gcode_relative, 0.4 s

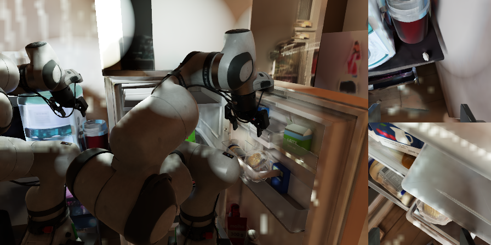R 139 -423 528, 30 -22 -93, -64 -77 -3, 89. L 352 303 518, 50 -1 -87, 0 -100 2, 89. Camera -643 -238 812, 95 4 -30, 5 -100 0

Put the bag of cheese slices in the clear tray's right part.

T1 G91 G1 X10.2 Y-56.5 Z0.0 A-2.7 B-3.4 C0.4 S89.2
